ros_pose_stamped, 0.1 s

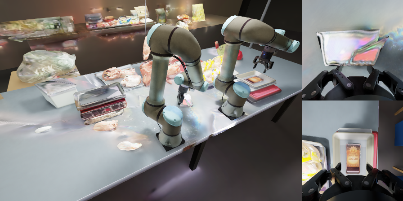R 132 -682 215, 0 1 -100, -100 5 0, 88. L 294 14 11, 9 16 -98, -86 52 0, 88. Camera -483 666 813, 70 -35 -63, -45 -89 0
right_pose: {position: {x: 0.1323, y: -0.6825, z: 0.2152}, orientation: {x: -0.691, y: 0.723, z: 0.003, w: 0.003}}
right_gripper: {position: 0.0876}
left_pose: {position: {x: 0.2941, y: 0.0138, z: 0.0110}, orientation: {x: -0.489, y: 0.867, z: 0.046, w: 0.080}}
left_gripper: {position: 0.0876}

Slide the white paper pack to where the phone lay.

right_pose: {position: {x: 0.1323, y: -0.6824, z: 0.2153}, orientation: {x: -0.691, y: 0.723, z: 0.003, w: 0.003}}
left_pose: {position: {x: 0.3034, y: 0.0092, z: 0.0516}, orientation: {x: -0.471, y: 0.878, z: 0.042, w: 0.077}}
left_gripper: {position: 0.0596}
